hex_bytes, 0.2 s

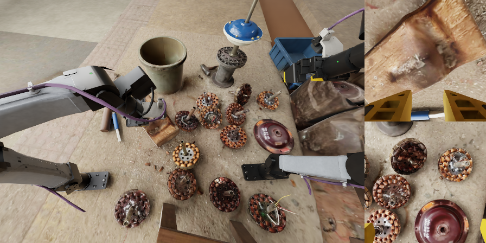R 423 302 332, -2 89 46, 100 -1 7, 93. L -134 436 239, 15 96 24, 8 23 -97, 26. Camera 617, 2 89 46, 100 -3 0

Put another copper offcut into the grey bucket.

8008008008008008000007C694E88C78A7B1880B8D
